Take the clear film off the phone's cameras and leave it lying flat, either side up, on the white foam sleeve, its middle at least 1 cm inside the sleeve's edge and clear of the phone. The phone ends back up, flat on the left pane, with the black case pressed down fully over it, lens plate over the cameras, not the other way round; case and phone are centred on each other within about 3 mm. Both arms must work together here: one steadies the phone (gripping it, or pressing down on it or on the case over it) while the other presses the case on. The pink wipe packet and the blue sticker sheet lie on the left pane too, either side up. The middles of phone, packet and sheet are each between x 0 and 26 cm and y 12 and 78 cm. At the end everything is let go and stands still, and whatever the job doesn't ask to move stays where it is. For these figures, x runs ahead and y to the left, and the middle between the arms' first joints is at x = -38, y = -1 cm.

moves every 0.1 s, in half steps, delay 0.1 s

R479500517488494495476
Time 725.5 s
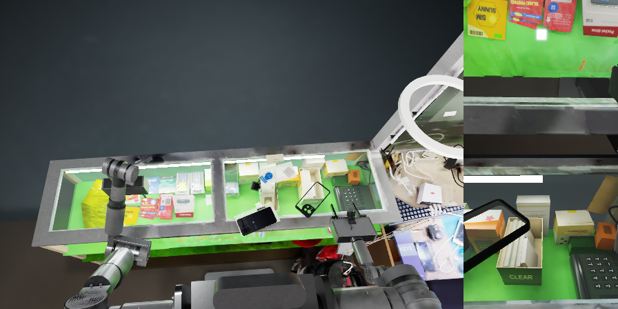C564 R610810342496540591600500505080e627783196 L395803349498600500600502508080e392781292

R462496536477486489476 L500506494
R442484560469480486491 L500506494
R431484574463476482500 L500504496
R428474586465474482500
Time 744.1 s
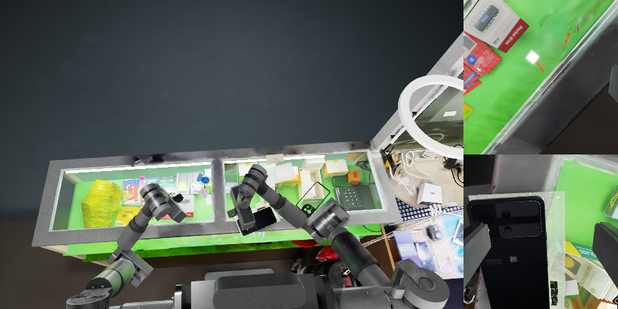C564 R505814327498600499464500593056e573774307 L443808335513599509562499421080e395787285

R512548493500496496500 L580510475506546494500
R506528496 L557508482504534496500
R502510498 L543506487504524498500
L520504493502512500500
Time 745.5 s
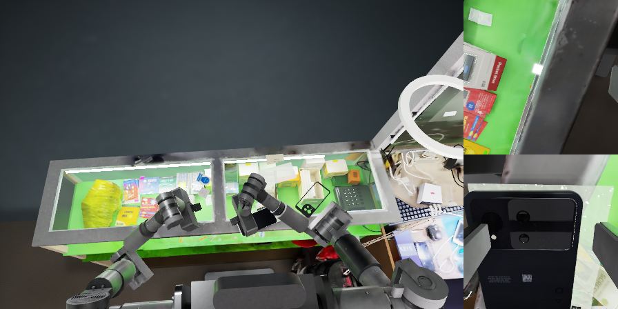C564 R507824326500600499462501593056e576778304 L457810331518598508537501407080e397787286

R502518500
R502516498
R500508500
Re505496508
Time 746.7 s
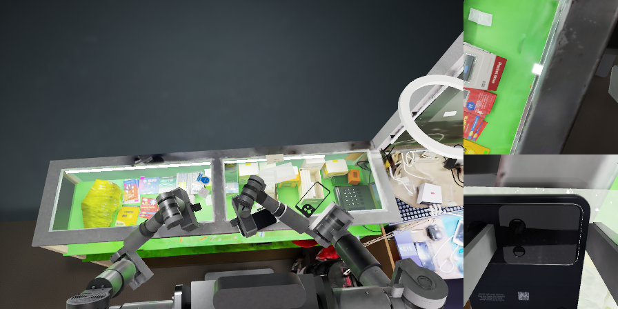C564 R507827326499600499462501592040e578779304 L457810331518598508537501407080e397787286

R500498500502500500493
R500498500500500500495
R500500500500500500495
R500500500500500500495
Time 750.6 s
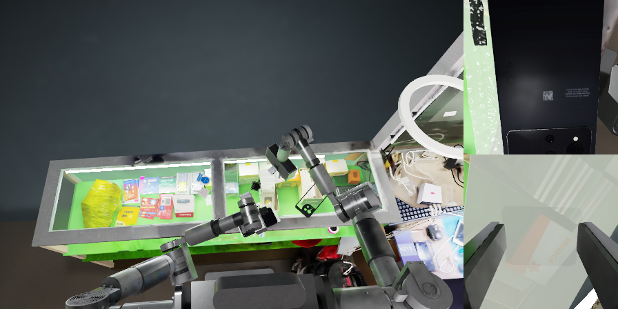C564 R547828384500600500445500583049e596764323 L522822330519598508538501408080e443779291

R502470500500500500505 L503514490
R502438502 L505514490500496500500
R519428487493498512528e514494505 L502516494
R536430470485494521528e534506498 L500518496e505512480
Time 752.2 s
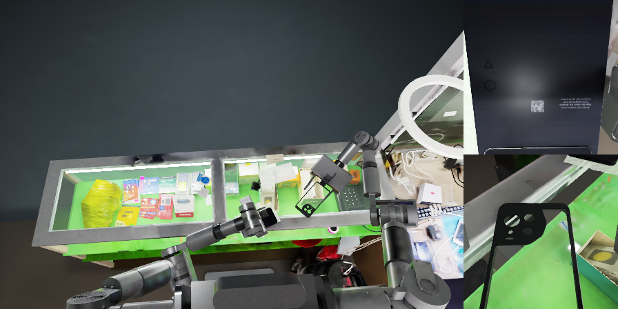C564 R583816352443557441428500569080e625767319 L522827328518598509540501408080e443781287

R500526498
R498504500
hold
hold
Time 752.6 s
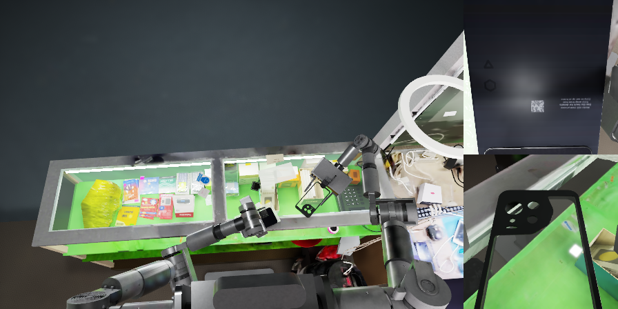C564 R583819352443556440427500569080e625766320 L522827328518598509540501408080e443781287

hold
R504508500 L502498498
R506514500 L504496496
R504516500 L500506498
R504514502500498500500 L496516500
R502514502 L496514500
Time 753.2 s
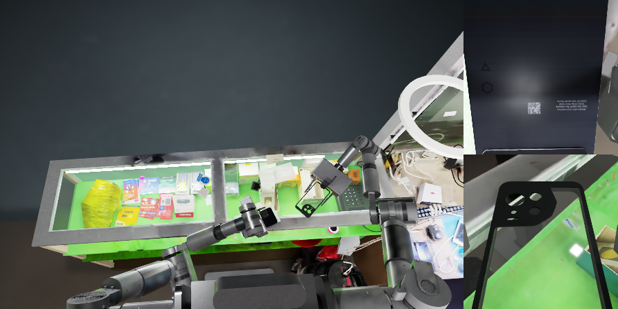C564 R584823352444556440427500568080e624765320 L523827328519598509540501409080e443782287

R500514502 L498506500
R500512500
R500508500 Le507504488
Le507504488
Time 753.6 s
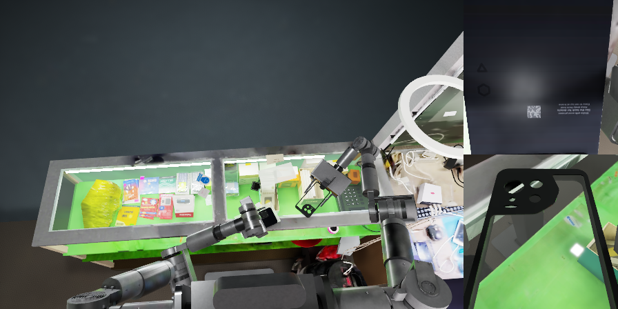C564 R584825352444556440427500568080e624764321 L522828329519598510540501408080e443782286

L502500496
hold
hold
hold
R500502500 L500500500500500500484
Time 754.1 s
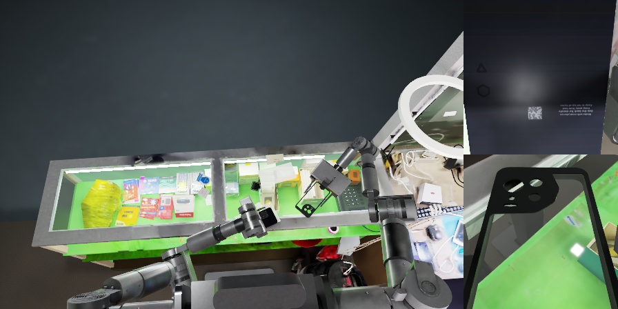C564 R584825352444556440427500568080e623764321 L523828328519598509540501409080e444783285

R500504500 L500500500500500500484
R500502498500500500495 L502492500500500500492
R500502500500500500495 L504482500500500500492
R500504500 L502478502500500500492
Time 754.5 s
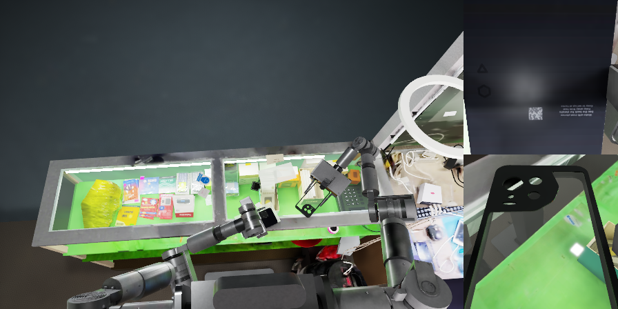C564 R584825352444557440427500568077e623764322 L523827328519598508540500409073e444782286

R500506500 L498476504
R500504500 L500470502
L504464500
R500502500500500500492 L504476504
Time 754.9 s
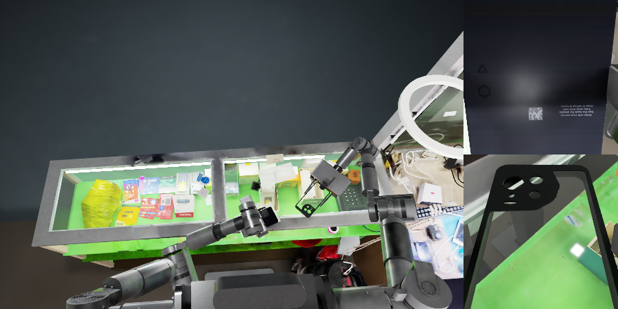C564 R584825352444556439427500568077e623764322 L523821327519598508541500409073e444780289

R500502500502500500492 L502492504
R500502500502500500495
R500502500500500500495
R500500500500500500495
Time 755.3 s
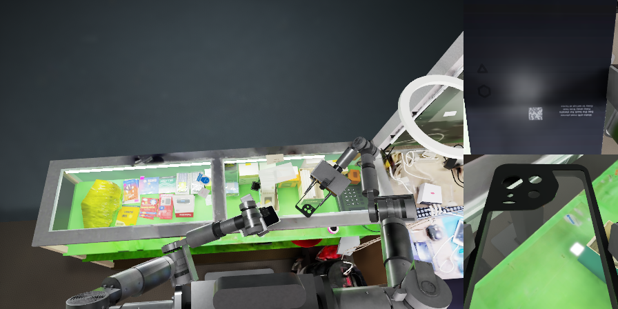C564 R584825352444557440427500568074e623764321 L523820328519598509540500408073e444779291

R500494500500500500505
R502490498
R502482498
R502476500
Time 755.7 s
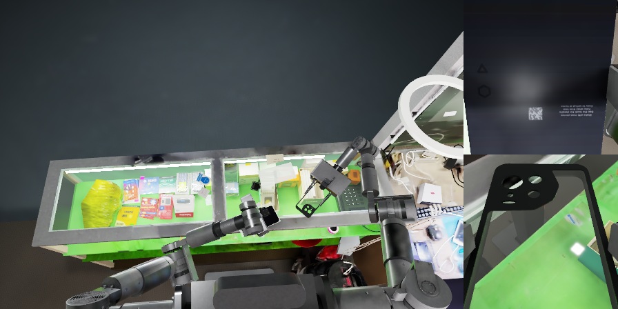C564 R584824352445557440426500568074e624765321 L523820328519598509540500409073e444779291

R500472500
R500468500
R502482500
hold
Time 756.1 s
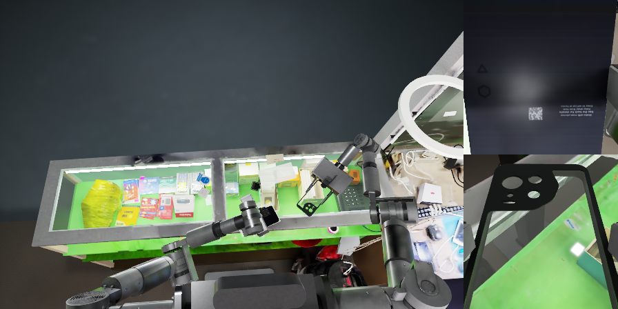C564 R584819352445557440426500568074e625766320 L523820328519598509540500409073e443779291

hold
hold
L469500508500506500490
L437500514500512500490
R468488494500508500500 L402502522500518500490
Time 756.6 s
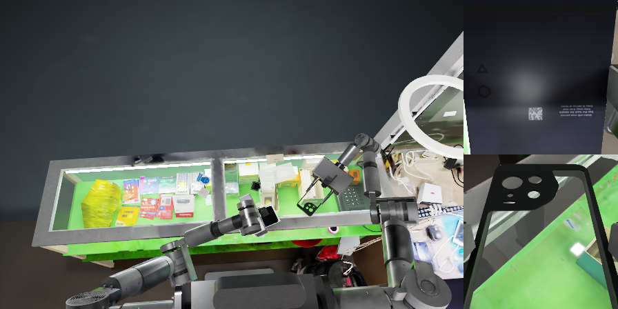C564 R584819352445557440426500568074e625768318 L518819329520598508536500407073e438780292

R439478486500514500500 L386500527500522500490
R409480476502522500500 L378500528500520502490
R385480473500532502500 L376498530500520502490e410514500
R376488466500538504500 L376498530502522500490e412510496
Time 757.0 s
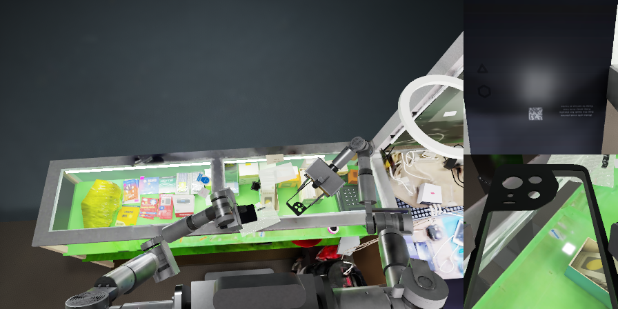C564 R563813349433558453444501583074e619780306 L491818335521598504516500401073e417782294

R376494466500542502500 L378498526500522500490
R378498464502540502500 L376500526500520502490
R374498462502540502500 L376498532502520502490
R376498462500542502500 L380498529500520502490e414488497
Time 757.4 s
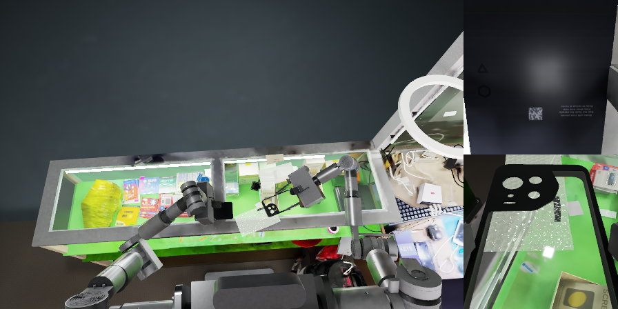C564 R540811344422558475469500595074e609791289 L470818339521598500501500400073e401782294

R374496464500542502500 L378496528500520502490e416484495
R376494462500540504500 L413518519500512502490
R378494460500538504500 L443542510500506502490
R402496464498530502500 L472548502
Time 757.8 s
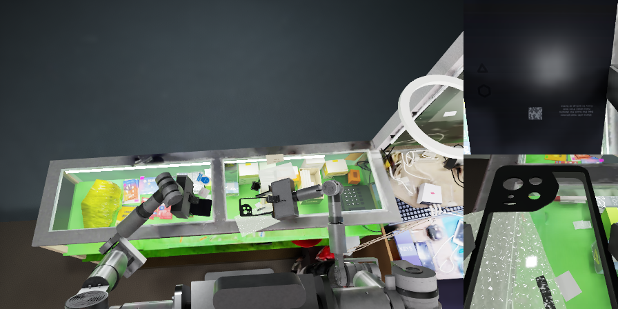C564 R513811338418557503504500600074e594799267 L451822343520598498489500401073e388780292

R432494472498520502500e465504444 L490546499
R463496484500508502500e492504475 L498536498
R491500491 L498524496
L498510498500500500514
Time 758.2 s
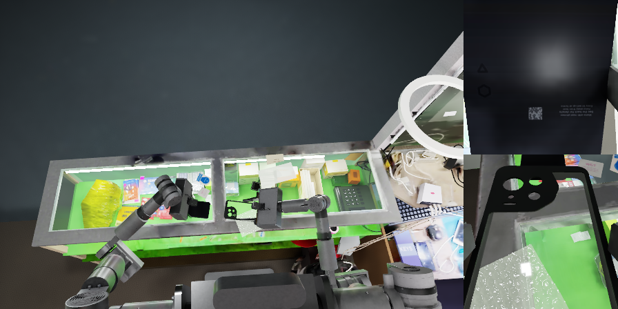C564 R506809336418556509511500599074e589799259 L450828343520598498489500401073e386782290

L498504498500500500508
hold
hold
hold
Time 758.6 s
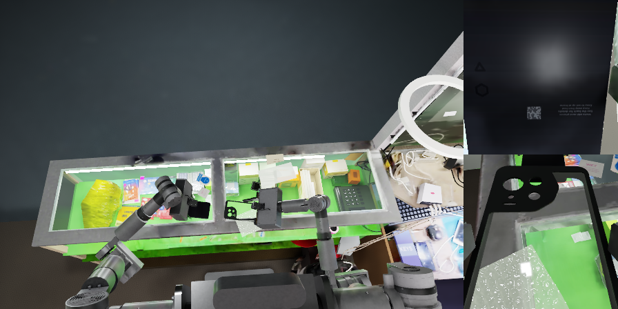C564 R506809336418556509511500599074e589799259 L450829343520598498489500401080e386782290

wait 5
L502490500
L502480502
L502474502
L502470502
L484466503500500494500
L466462506501500490500
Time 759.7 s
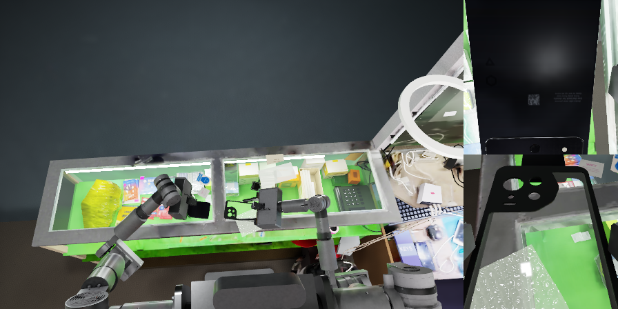C564 R506809336418556509511500599074e588799260 L450823342522597497489499401080e383780290

R470502506 L429474510499500482500
R439504510e481494519 L405486512498500472500
R403502508e466490526 L387494513498496472500
R385506511 L385496511498494474500
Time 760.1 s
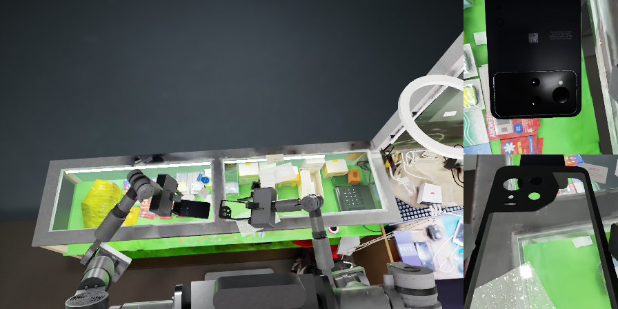C564 R495811337418557509511501599074e584798262 L433818345539592496487501401080e371778284

R373502510 L411496506497496480500
R373498510 L435498506497496488500
R375500508e457474549 L470498504498498494500
R375500508e464472558 L492500501
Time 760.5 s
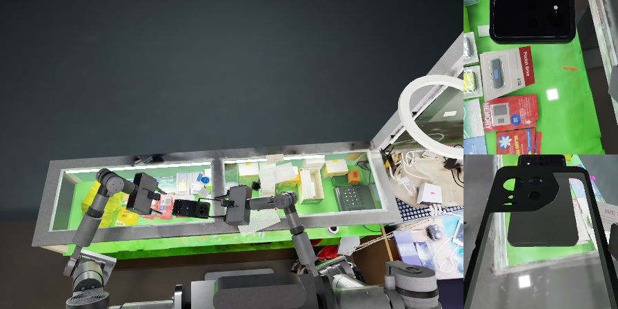C564 R469813340418556509512501599074e572793268 L420817346549587495489500401080e362776278

R385506511
R393504511
R428516505e478476539
R462530500e506492532
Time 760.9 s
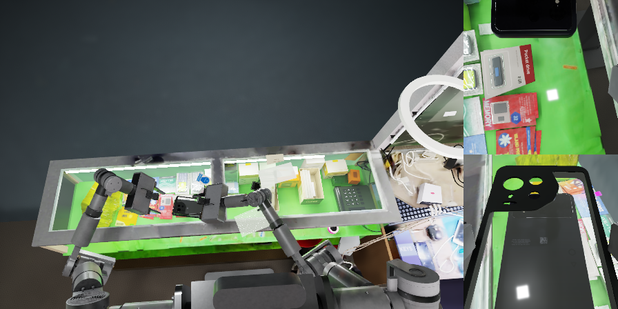C564 R448815341417556508511501599074e565788276 L420817346549587495489500401080e361776278

R492528503
R500508500
hold
hold
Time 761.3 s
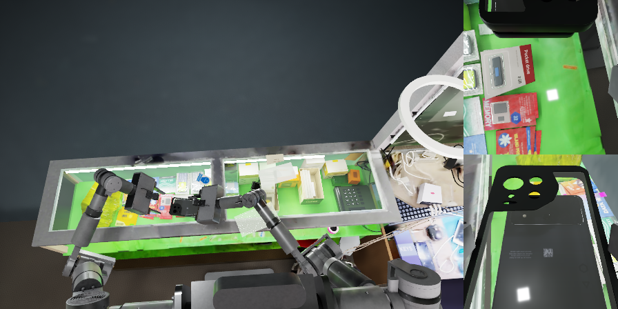C564 R447819342418556509511501599074e566787279 L420817346549587495489500401080e362776278

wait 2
R504508504500498500500 L524500498500500500460
R507516508502496500500 L548500495500500500460
R506516506 L571500492500500500469
R502512502e521502521 L581500491500500500486
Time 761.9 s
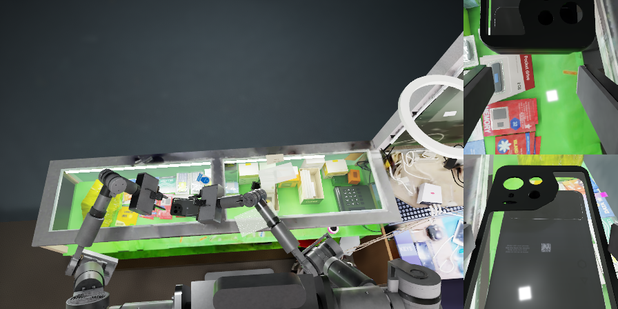C564 R448821342417556507509500600074e567788281 L430818345549587495490500401034e366778279

R500508500e522502525 L569500492500502498495
R506510504 L551500493
R502506502 L524500498
L508500499
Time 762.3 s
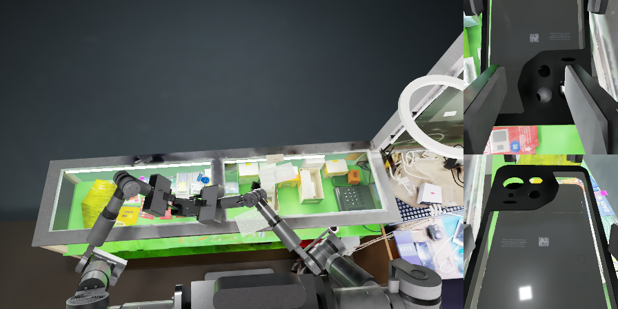C564 R448822343418556508509500600074e569788282 L438818344549587495489500401031e370780280

hold
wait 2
R500502500 L500506500
R502504502 L500512500
R502506502 L500512498
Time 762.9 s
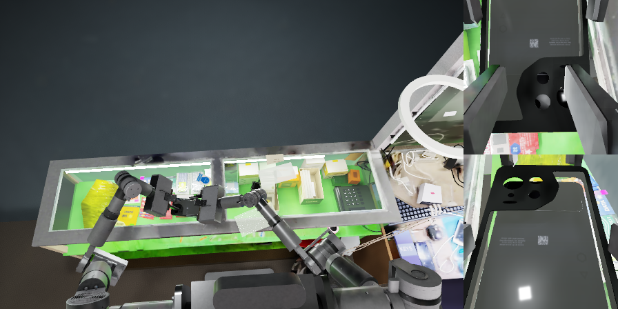C564 R448823343418556508509500600074e570788283 L438819344549587495489500401031e371781280

R500506500e513498517 L500512498
R500506500e517498521 L500512500
R504508504 L500512500
R502504502 L500506498
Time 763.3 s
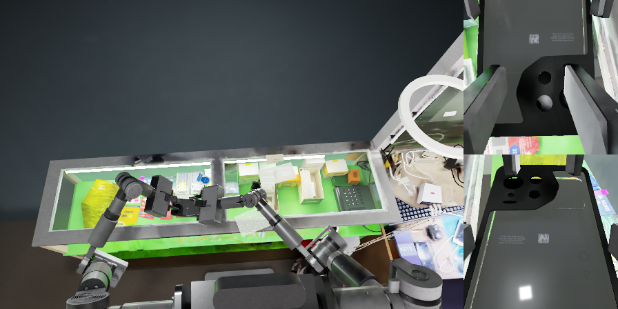C564 R448824343418556508509500600074e571788285 L438821344549587495489501401031e371781279

hold
hold
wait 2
R500498500 L502502502500498500500
R500496500 L504506504500496500500
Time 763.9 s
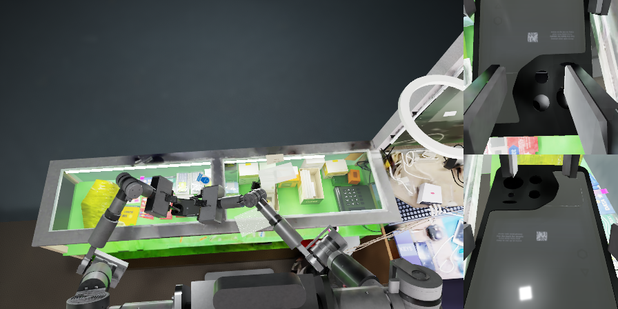C564 R448824343418556508509500600074e572788285 L438821344549587495490500401031e371782279

L504510500
R498498500e511498517 L502512498
R500504500e513498519 L500512498
R504510502 L500512500
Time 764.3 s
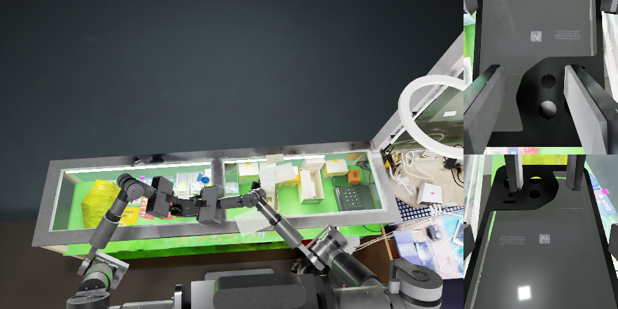C564 R448824343418556508509500600074e573788286 L439824344550587496491501400031e371782278

R502510500 L500510500
R500510500 L500510500
R500506500 L500506498
Re505498510
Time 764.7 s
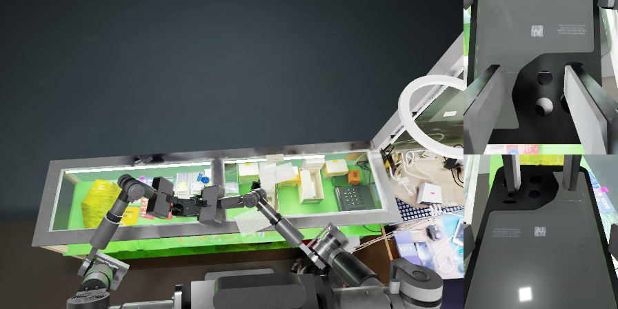C564 R448825343418556508509500600074e574788287 L439825344550587496491501400031e372783278

Re505498510
hold
hold
hold
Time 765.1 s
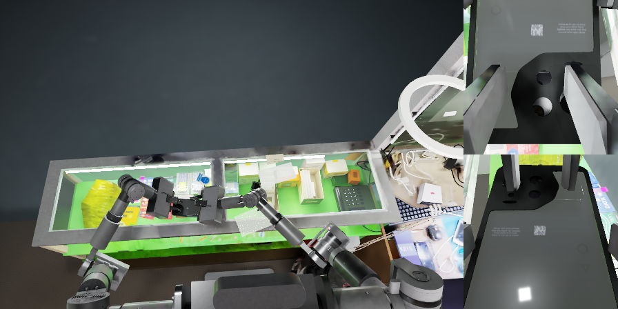C564 R448825343418556508509500600074e574788288 L439825344550587496491501400031e372783277

R500500498500500500514
R500502498 L500502500
R498504498500500500496
R496504496500500500495
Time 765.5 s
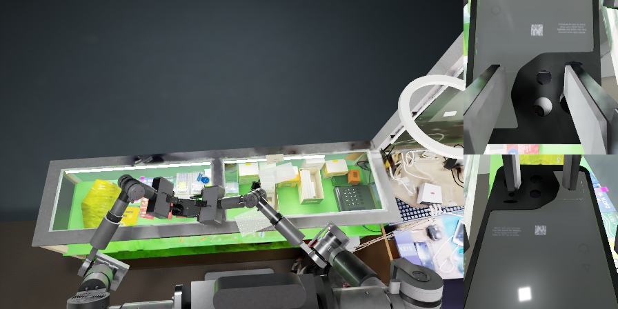C564 R448826343418556508509500600077e575788288 L439825344550587496491501400031e372783277

R498504498e509498513
R498504498e511496517
R502504500
hold
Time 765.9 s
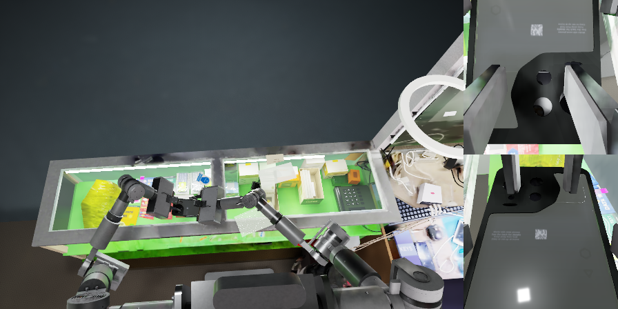C564 R448826343417556508510499600076e576787290 L439825344550587496491501400031e372783277

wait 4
R500504498
R500506496
R498504496
R496502496
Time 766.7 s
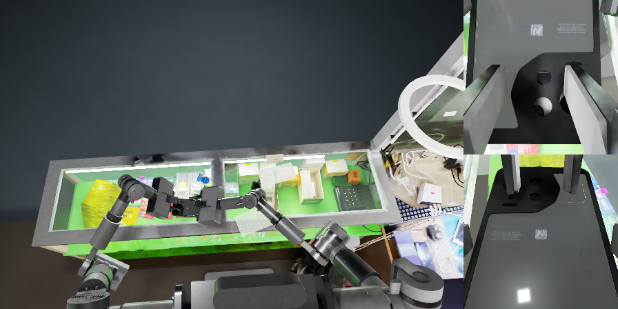C564 R448826343417555508510500600076e576787290 L439825344550587496491501400031e372783277

R498502498e505496510
Re505498510
R502504498
hold
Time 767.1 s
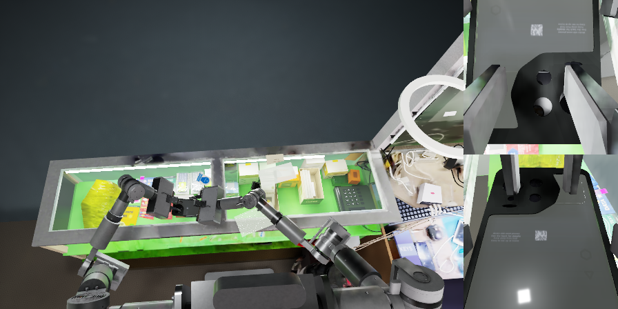C564 R447826343417555509510500599076e576787291 L439825344550587496491501400031e372783277

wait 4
R498492498500500498505
R498482498500500498505
R508458499 L498492502
R520438499 L498480502
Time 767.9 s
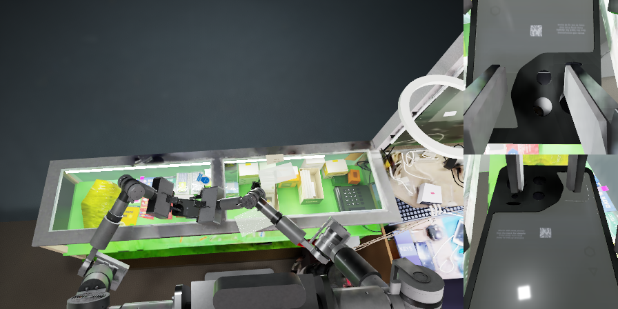C564 R448823341418557507509500600080e579787292 L439825344550587496491501400030e371782278

R554430495 L488456503500500500540
R587432493 L480438505500500500540
R578450499e573510515 L443430512502498502530
R558464502e555504514 L413428515502500500509
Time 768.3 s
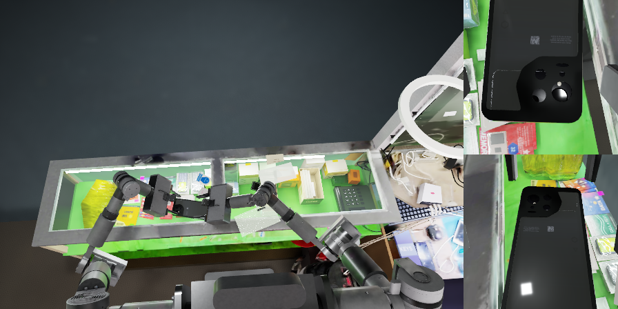C564 R461809340418556508509500600080e587789294 L434814344550586495491500400077e368779280

R532482502 L419444513
R510494503 L439460512
L470480506
L490494505
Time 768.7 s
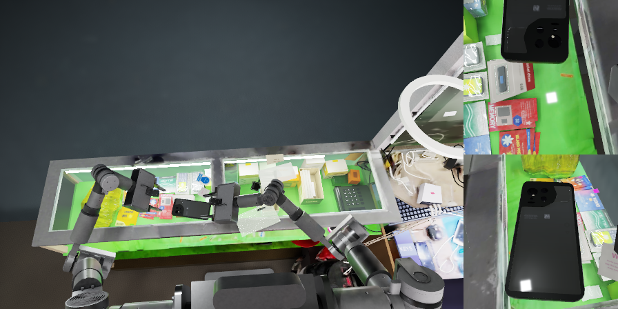C564 R465808339418557508509499600080e593789295 L422805346550586496491501400079e361774281

hold
hold
hold
hold
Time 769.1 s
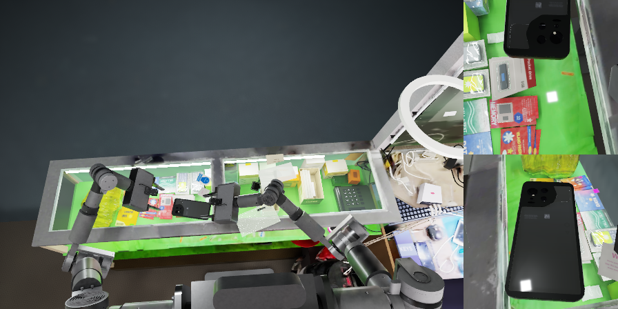C564 R465808339418557508509499600080e593789295 L422805346550586496491501400079e361773281

hold
hold
hold
hold
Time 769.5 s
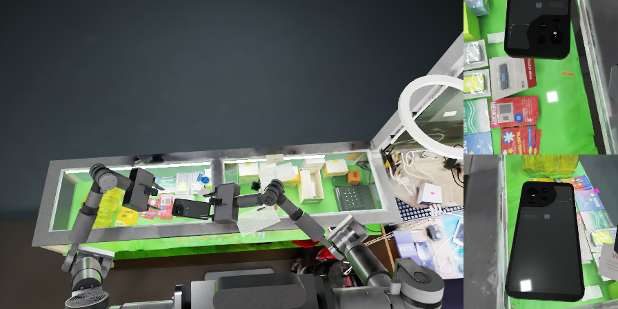C564 R465808339418557508509499600080e593789295 L422805346550586496491501400079e361773281

hold
hold
hold
hold
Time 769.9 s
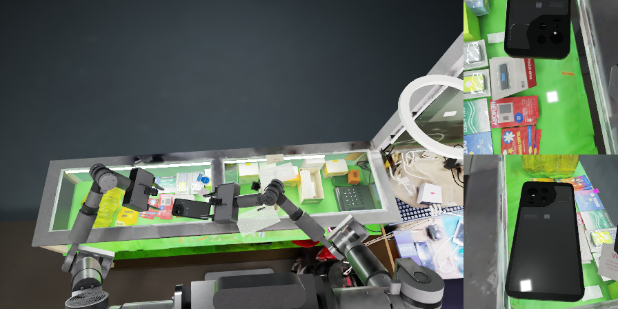C564 R465808339418557508509499600080e593789295 L422805346550586496491501400079e361773281

done
